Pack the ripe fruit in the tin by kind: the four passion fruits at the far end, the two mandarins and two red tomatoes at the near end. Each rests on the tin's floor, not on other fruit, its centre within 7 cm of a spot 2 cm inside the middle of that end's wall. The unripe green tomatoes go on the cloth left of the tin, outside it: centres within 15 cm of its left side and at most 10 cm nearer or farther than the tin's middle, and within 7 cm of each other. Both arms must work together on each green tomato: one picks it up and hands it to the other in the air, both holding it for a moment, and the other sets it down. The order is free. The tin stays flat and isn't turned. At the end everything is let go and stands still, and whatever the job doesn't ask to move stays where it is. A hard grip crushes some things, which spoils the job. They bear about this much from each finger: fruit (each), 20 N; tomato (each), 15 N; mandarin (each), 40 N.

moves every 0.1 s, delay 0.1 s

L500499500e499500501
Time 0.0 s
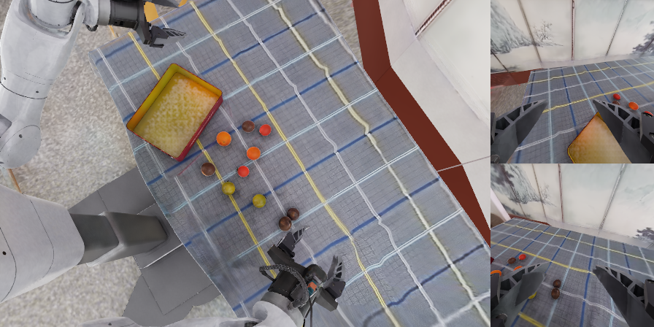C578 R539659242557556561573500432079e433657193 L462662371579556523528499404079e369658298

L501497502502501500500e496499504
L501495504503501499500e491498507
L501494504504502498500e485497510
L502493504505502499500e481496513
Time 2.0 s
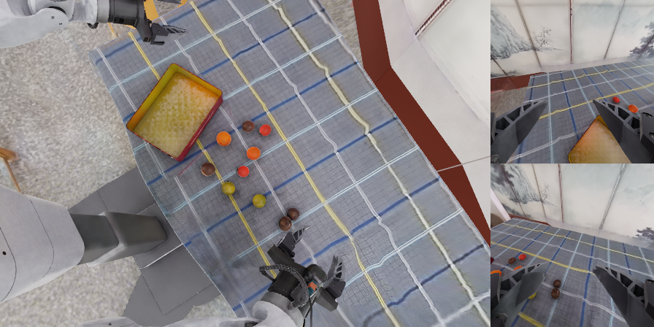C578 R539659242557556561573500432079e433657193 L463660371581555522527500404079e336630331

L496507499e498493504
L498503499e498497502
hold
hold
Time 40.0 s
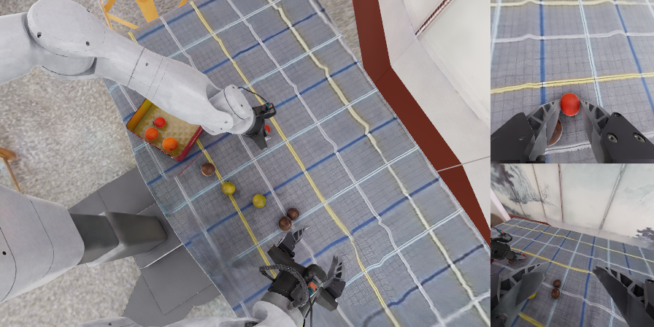C578 R539659242557556561573500432079e433657193 L514715320540591512541495409028e420619331

L504464500500500499495e493492513
L503460499500500499508e492492514
L504474498
L504489498
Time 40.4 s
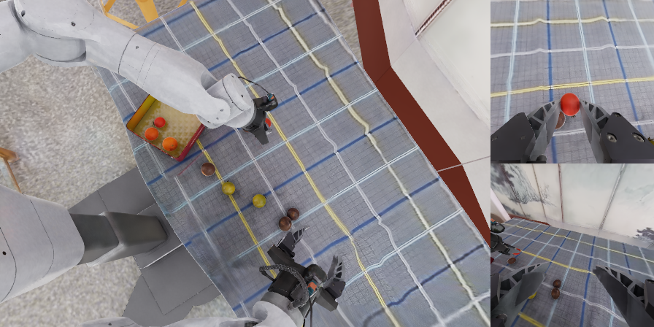C578 R539659242557556561573500432079e433657193 L515704321540591513541495409027e418617335

L501498500
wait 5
L489492500499498501500
L476485500498496502500
L470486499498494503500
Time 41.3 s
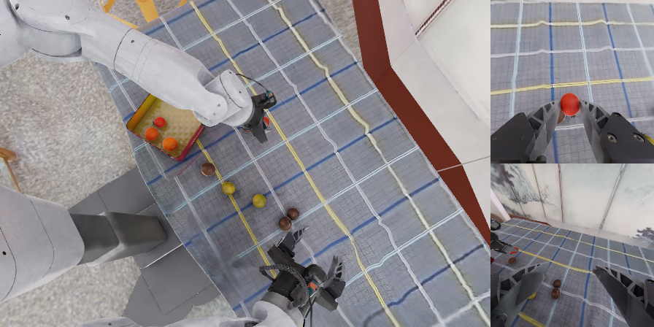C578 R539659242557556561573500432079e433657193 L510700321538592513544494411027e415616339

L467492497497493503500
L466495496497493503500
L463499497497492505500
L464500496496491505500
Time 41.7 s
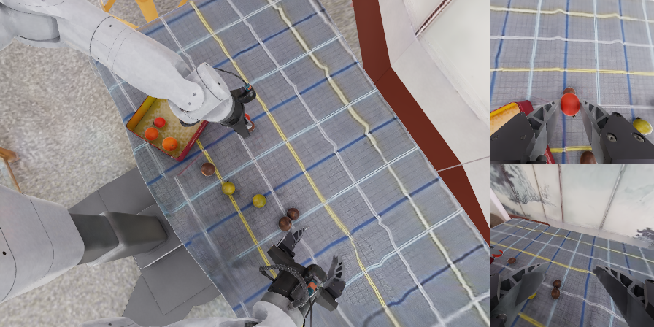C578 R539659242557556561573500432079e433657193 L498697321532594514554494416027e408615344

L464501497496490505500e478508507
L476501497498494503500e485507504
L476501496497494503500
L468501497497491504500
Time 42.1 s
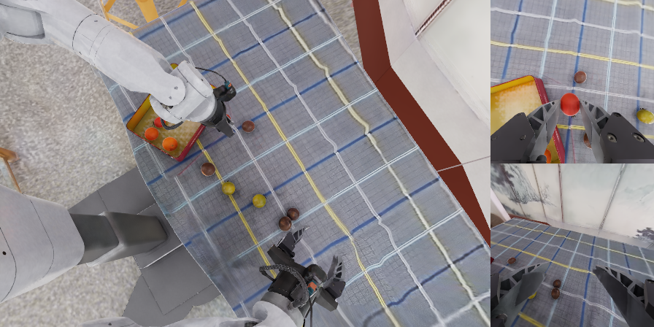C578 R539659242557556561573500432079e433657193 L485697320525596513564494423027e401617347

L463501499497490505500
L475501496497494504500
L476501498497494503500
L468502498497492504500
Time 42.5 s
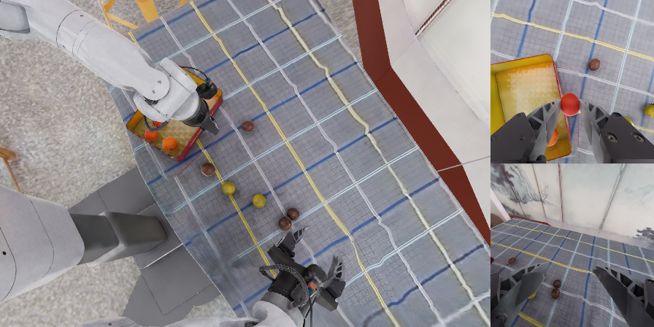C578 R539659242557556561573500432079e433657193 L473697320517598512573495431027e394616350

L462503499497491505500e482492509
L476502497498495503500e491491507
L478508500499496503500
L471514498498494504500
